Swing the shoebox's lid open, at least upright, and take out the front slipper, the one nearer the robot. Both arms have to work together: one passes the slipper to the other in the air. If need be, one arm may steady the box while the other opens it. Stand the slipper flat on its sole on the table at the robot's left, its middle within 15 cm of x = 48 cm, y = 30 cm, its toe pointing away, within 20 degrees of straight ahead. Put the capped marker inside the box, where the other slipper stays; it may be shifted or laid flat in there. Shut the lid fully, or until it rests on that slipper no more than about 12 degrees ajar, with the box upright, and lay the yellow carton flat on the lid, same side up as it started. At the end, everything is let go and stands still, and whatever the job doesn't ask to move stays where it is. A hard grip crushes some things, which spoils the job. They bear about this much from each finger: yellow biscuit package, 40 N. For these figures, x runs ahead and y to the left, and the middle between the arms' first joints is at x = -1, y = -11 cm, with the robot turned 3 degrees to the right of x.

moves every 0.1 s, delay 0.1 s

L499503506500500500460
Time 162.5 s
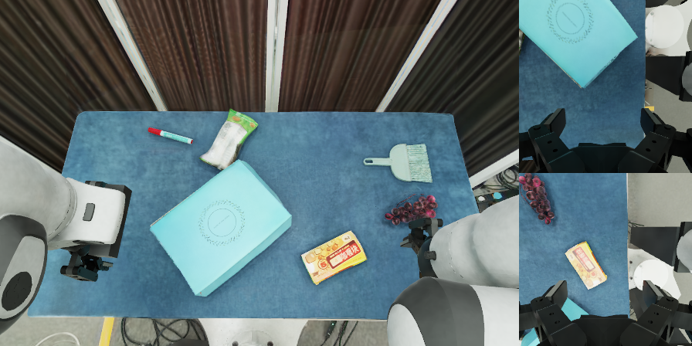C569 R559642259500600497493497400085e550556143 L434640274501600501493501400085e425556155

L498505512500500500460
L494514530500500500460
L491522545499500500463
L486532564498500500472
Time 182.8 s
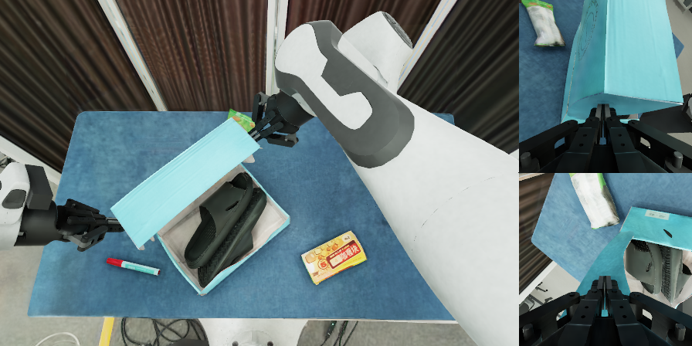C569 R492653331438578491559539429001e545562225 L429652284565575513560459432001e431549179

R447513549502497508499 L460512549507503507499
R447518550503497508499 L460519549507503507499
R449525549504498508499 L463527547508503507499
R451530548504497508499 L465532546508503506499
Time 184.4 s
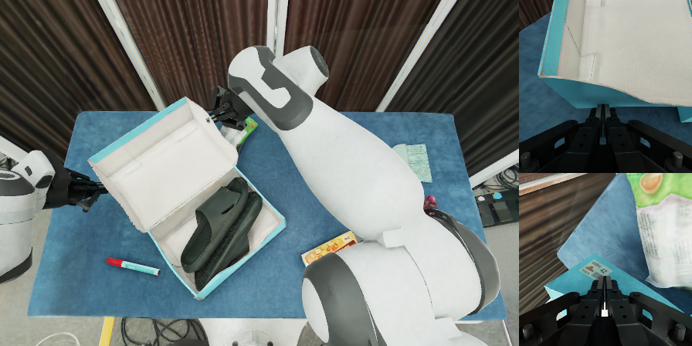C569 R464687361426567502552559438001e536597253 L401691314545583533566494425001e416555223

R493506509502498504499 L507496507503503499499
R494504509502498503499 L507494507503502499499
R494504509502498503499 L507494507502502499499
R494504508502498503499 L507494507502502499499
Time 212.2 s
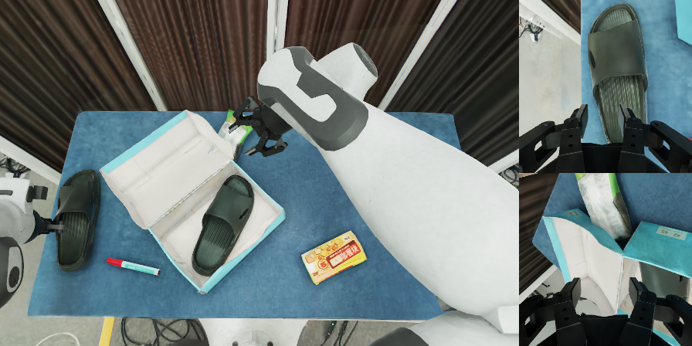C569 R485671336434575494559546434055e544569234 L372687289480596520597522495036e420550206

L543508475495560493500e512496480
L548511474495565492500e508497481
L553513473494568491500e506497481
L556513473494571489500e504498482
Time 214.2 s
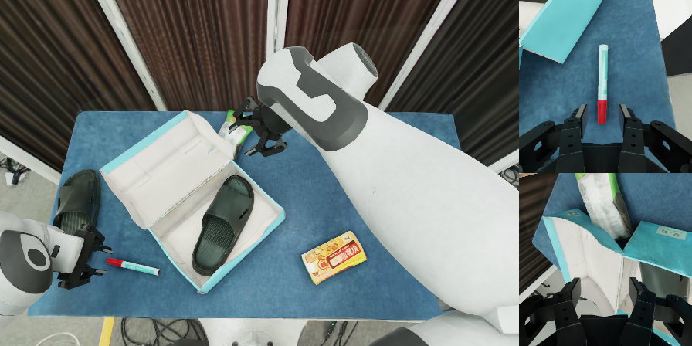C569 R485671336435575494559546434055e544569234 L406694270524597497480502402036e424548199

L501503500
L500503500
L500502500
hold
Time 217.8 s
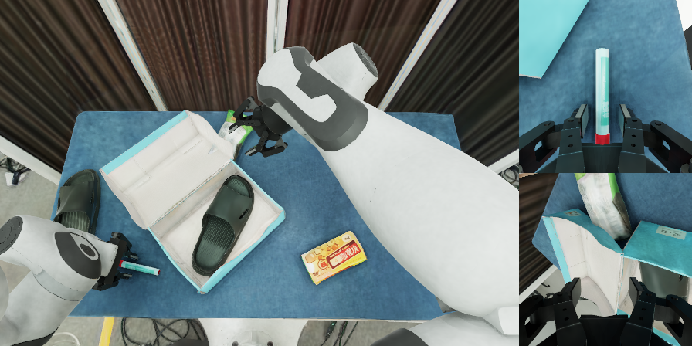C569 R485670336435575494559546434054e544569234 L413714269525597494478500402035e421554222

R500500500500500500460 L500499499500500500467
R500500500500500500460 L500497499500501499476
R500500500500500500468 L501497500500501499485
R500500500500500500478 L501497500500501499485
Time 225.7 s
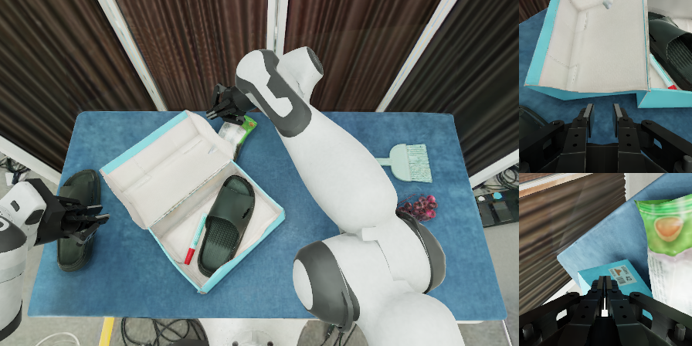C569 R462696370423563498553563444001e536621259 L404681296540583538571497430022e424549200

L471553536502503501500
L484532526
L489515517503501501500
L491503511503500501500
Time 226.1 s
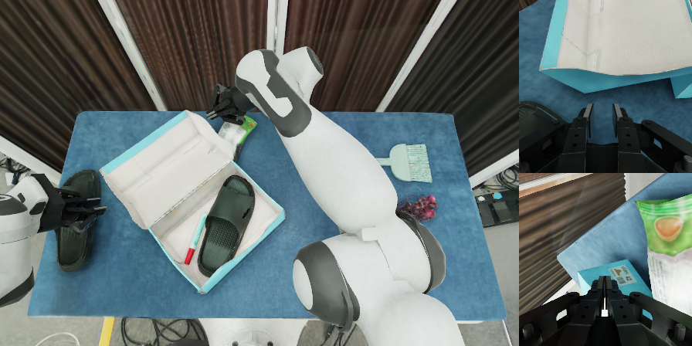C569 R462696370423563498553563444001e536621259 L396696304543583536568497427022e415555221

L492498507504499501500
L493498505503499501500
L493499503503499501500
L493500502
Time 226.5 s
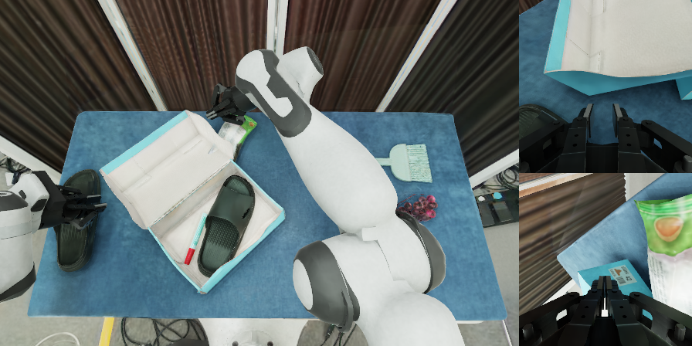C569 R462696370423563498553563444001e536621259 L395696306543582537568498426022e414556223

L494500501
L495501500
L497501500
L498501500
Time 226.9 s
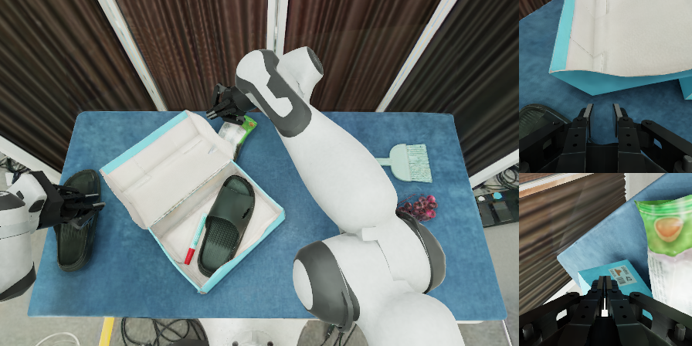C569 R462696370423563499553563444001e536621259 L394696306542582539568500427022e414556223

L499502500
hold
hold
hold
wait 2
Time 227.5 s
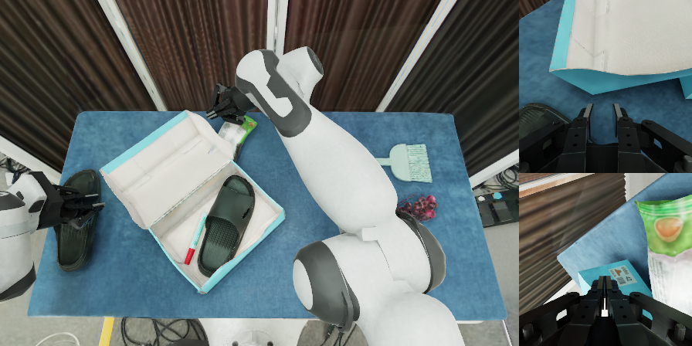C569 R462696370423563499553563444001e536621259 L394696306542582539568500427022e414556223

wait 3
R497503497 L505501504500500500478
R494505494 L509503507500500500478
R490509489 L516506512500500500481
R487512484 L520508515500500500490
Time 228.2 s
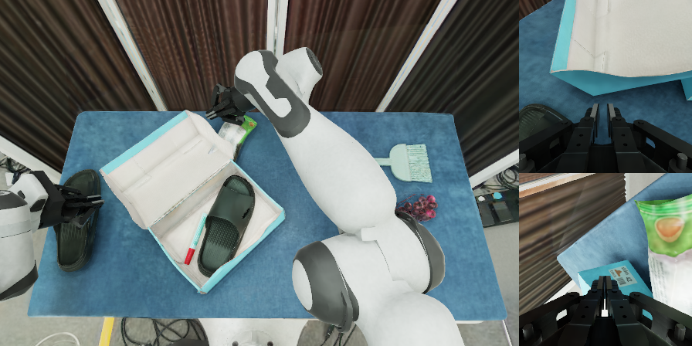C569 R461697370423564499553563444001e536621259 L395696307542582539568500427006e414556224

R487511483 L521509516
R489508482 L520509515
R493503487 L513507511
R497498490 L507504506
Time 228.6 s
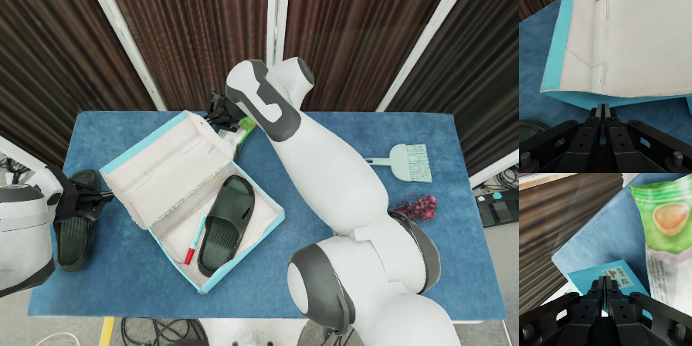C569 R457701367423564499553563443001e534620259 L400698311542582540569500427001e415557227

R499497492 L503502503
R499496492 L503500503
R499497492 L503500503
R499497492 L503500503
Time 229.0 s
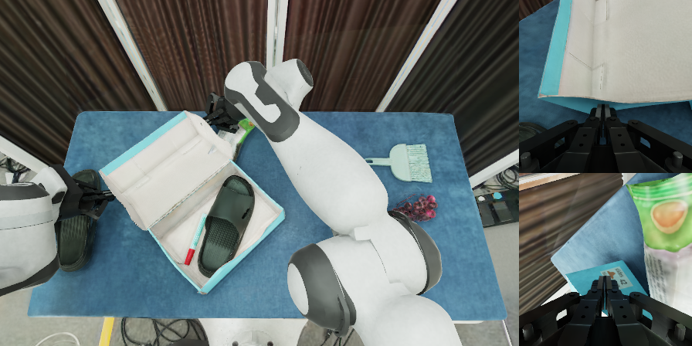C569 R457701367424564500553563443001e534619258 L401699312542582539569500427001e415558228

R498497492 L503500502
R498497493 L503500502
R497497493 L502500502
R495498494 L502500502
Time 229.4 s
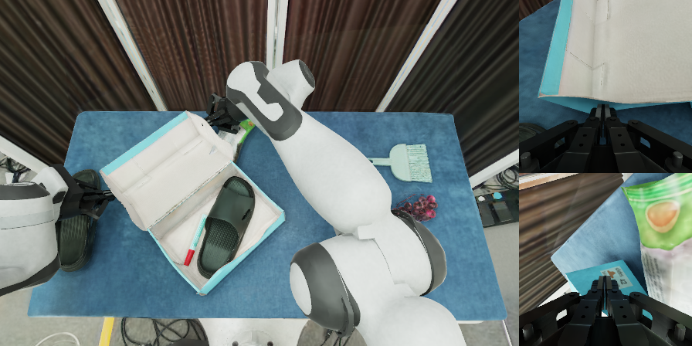C569 R458701366423564500553563444001e535617258 L401699312542582539568500427001e415558228

R494498495 L502499502
R493499496 L502499502
R493500497 L502499502
R493500497 L502499502
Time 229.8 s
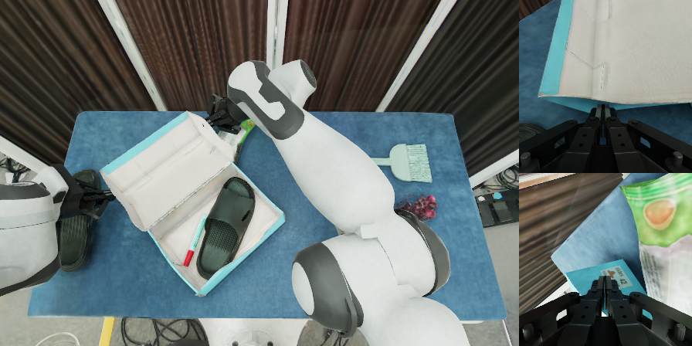C569 R459701365423564500553563444001e535616258 L401699312541582539568500427001e415558228

R493500497 L502499502
R493500497 L502499502
R493500497 L502499502
R492499497 L502499501
R492499497 L502499501
R491493499 L502494501
R489487501 L502488501
R489470502498499499499 L502472501498500498499
R489455503496499498499 L503456500497500497499
R492443499494500496499 L507441497495501494499
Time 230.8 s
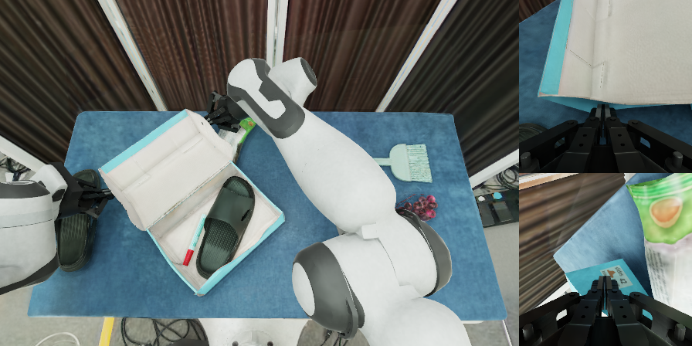C569 R458697366423563500552564444001e535614258 L400698313541583539569500427001e416557226

R497437495493499494499 L511432493494501492499
R503438488492499492499 L517430486493501491499
R508442482491499492499 L521432480491501490499
R514448474491500491499 L527438473491501490499
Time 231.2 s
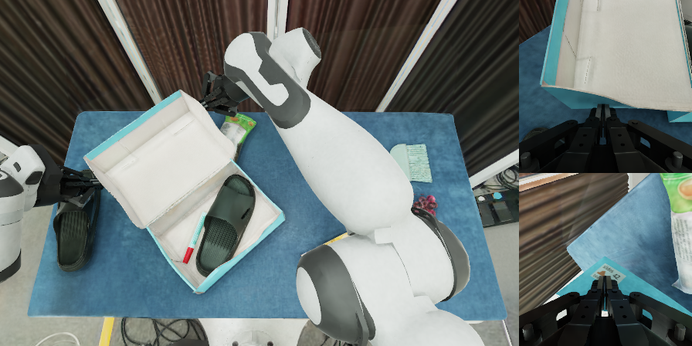C569 R459676367425566498554560441001e536604255 L402679313547582533568491427001e418552215

R518452468490500491499 L530442468490500491499
R523457461490499491499 L534448462490500491499
R527460455490499492499 L536452457490500491499
R530465450490499492499 L540458452490500491499
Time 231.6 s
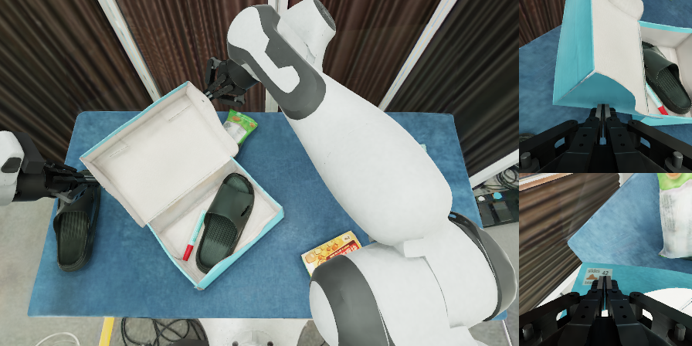C569 R465663362428569496556555438001e539592251 L408666309554580527566481427001e421549204

R533470447490500491499 L542463449490500492499
R535478444489500491499 L545470446490500492499
R536483442489500491499 L546476444490500493499
R537491441490500492499 L548484442490500493499
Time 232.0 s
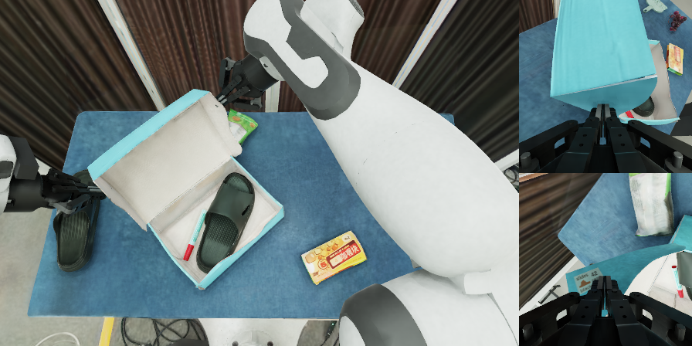C569 R476653350431572492558548435001e543577242 L417656298561577520563469429001e425548193

R538497441490500492499 L549491441490500493499
R538504441490500492499 L549500441489501493499
R537509441491499492499 L549507442489501493499
R535515443491499493499 L546516444490500494499
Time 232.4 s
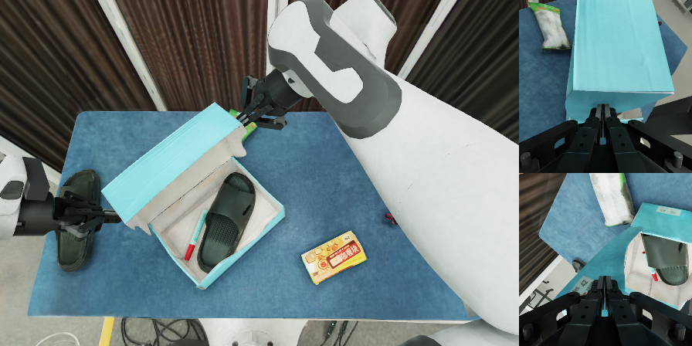C569 R489652336436576487560539431001e547567232 L429654285567573512559457431001e429548182

R533519445491499493499 L544523446490500494499
R530525449491499493499 L541532449490499493499
R527529452492499494499 L539538452490499493499
R523534458493499494499 L536544458490499493499
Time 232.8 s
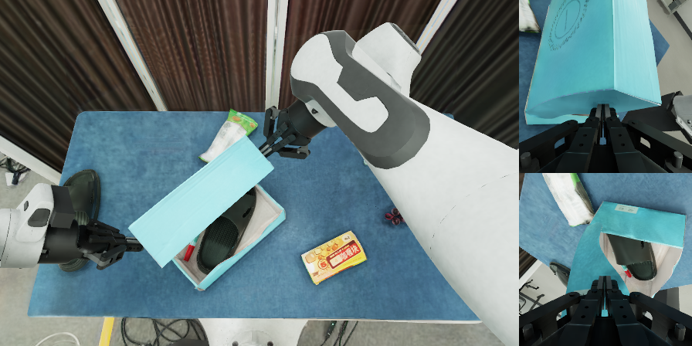C569 R500659322440578482562531428001e549561224 L440660272572569505555447435001e431549177

R520539463493499494499 L532548464491499493499
R516544469493499493499 L526553471493500494499
R512548473493499493499 L522557476494500495499
R507550480493499494499 L516557483496500497499
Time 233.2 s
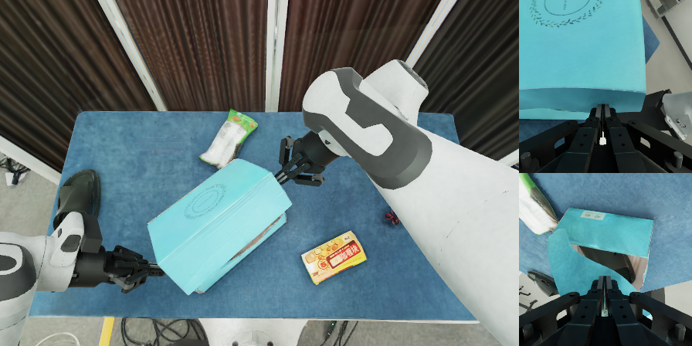C569 R509672311444580478562523425001e550560222 L447673262577564500551439440001e429548182

R502551486493498495499 L512556488497501499499
R497549493493498495499 L507552494
R494547498493498495499 L505548498
R491541503495498496499 L503540502
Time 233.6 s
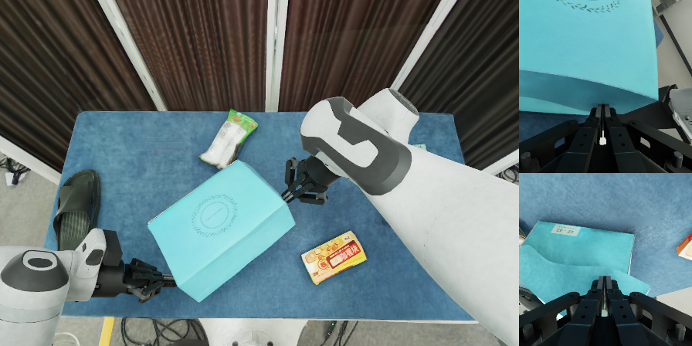C569 R513686305447581474563516424001e550562226 L450688258577563498550437441001e425548198

R489535506496498497499 L501533505
R488529509496498497499 L501526506
R487524511497498498499 L501522507
R487517512497498498499 L503514506
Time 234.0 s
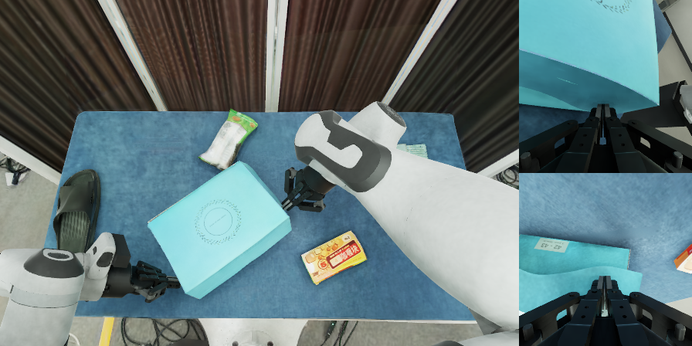C569 R513696303449581472563512423001e549565231 L449698258577564497550436442001e422551212

R487511512498498498499 L504507505
R488507512 L505502504
R488505512 L505499504
R489504512 L506497503
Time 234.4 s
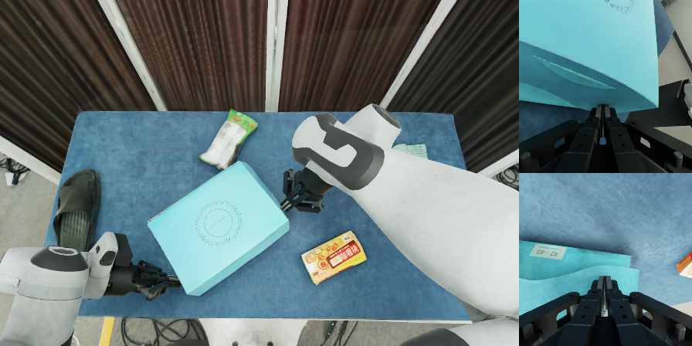C569 R513698303450581471563512423001e549567232 L448701259577564496550436442001e421552217

R489504511 L506497503
R489505511 L506497503
R490505511 L506497503
R490505511 L506497503
R490505511 L506497503
R490505511 L506497502
R490505510 L506497502
R490505510 L506497502
R490505510 L506497502
R494504514498499499540 L504497500501500499540
R498503517498499499540 L501496499501500499540
R509502521498499499540 L495494494501500499540
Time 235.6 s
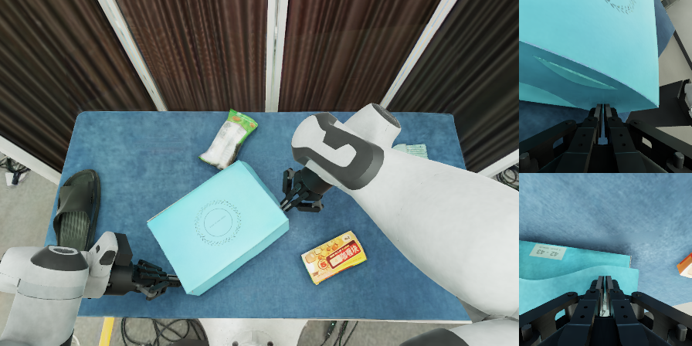C569 R513698304450582471563512423009e549567232 L448701259577564497550436442008e421552217

R519501524498498499540 L489492487500500498540
R529502512501502492540 L480483484501501501540
R539505501505506484540 L473474482502502505540
R548507481509511476540 L467460486503502509540
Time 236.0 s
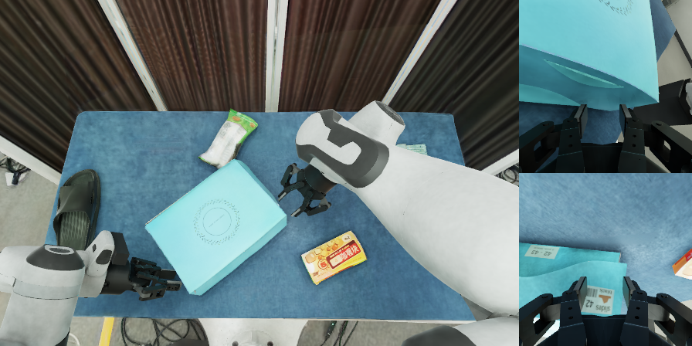C569 R516698304451582471563511423046e550566231 L445700259576565497551437441042e421552215

R552504462512514470534 L466448487504501513539
R552499448514515468524 L469444487504501514530
R551494442515516468515 L471444485504500515522
R546490448515515471506 L476453482503500513513
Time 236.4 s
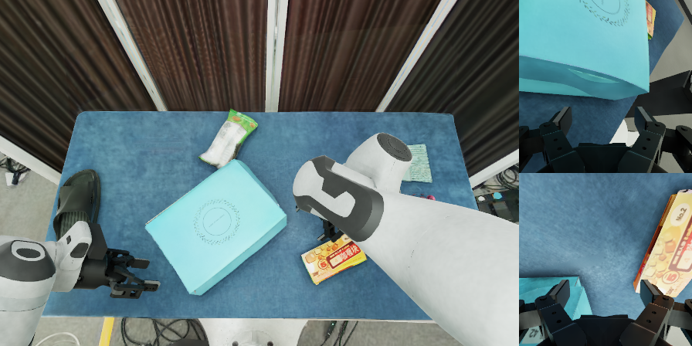C569 R529703290472594482556501417082e548559220 L435689262568573497555446437075e424548199

R541489456515514475500 L480463480502500512505
R530489474513511482500 L485476478501500509500
R521489489511509487500 L489487478499500507500
R512490505508507493500 L493496477498499505500
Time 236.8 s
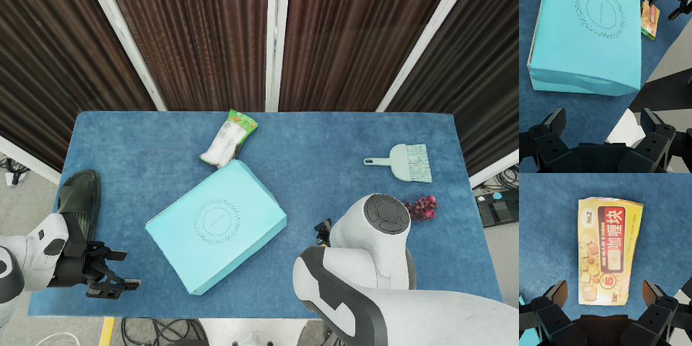C569 R540703271496600493548496412085e549551204 L430676264561579502560455434084e429548181

R506491517507506496500 L495501477497499504500
R503492523505504498500 L496504478497500503500
R503493525505503498500 L496504478497500503500
R503494525504503498500 L495504479497500503500
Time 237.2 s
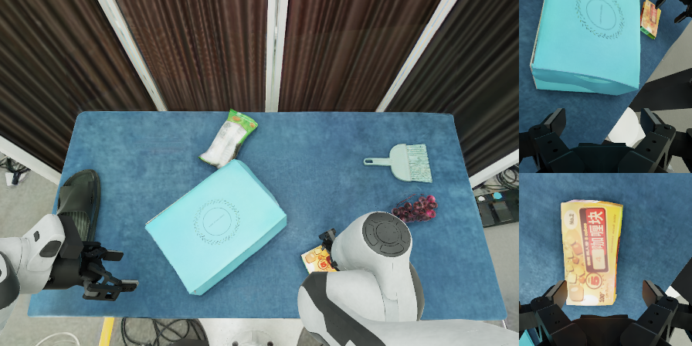C569 R542702268499600496545497411085e550550199 L429675263560580502561456433084e431549177

R503495525504503498500 L495504479497500503500
R502495523503503499500 L497503483497499502500
R501498518 L499501488
R500501511 L500500494
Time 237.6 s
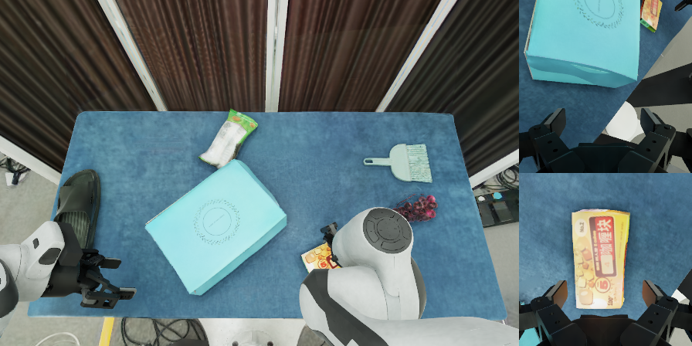C569 R542700272500600499543499410085e551550199 L428676259558581500561456435084e432549175

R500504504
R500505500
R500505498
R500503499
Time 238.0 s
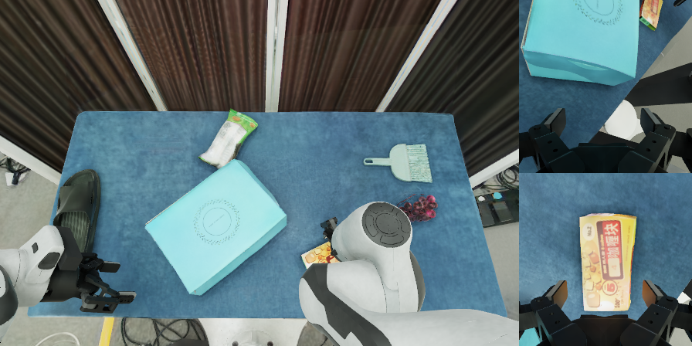C569 R542700274500600499542499409085e550550201 L428676257558582501562456435084e433550173

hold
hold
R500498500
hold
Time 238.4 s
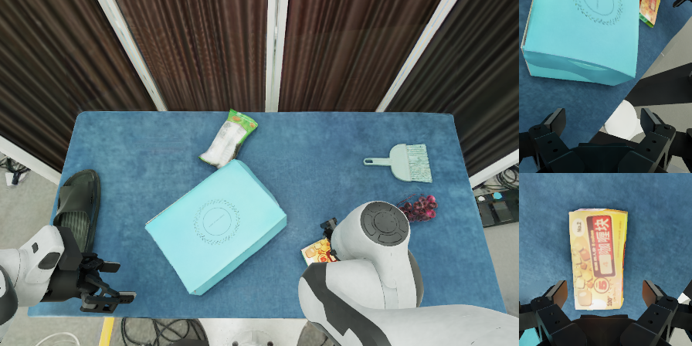C569 R543701274501600499542499409085e550551202 L428676257558582501562456435084e433550173

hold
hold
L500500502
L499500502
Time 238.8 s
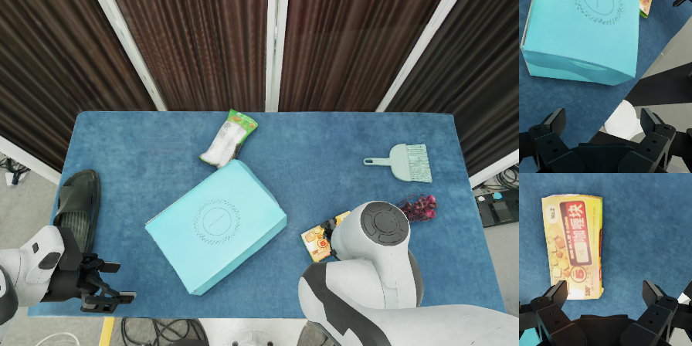C569 R543701274501600499542499409085e550551202 L428676257558582500562456435084e433550173

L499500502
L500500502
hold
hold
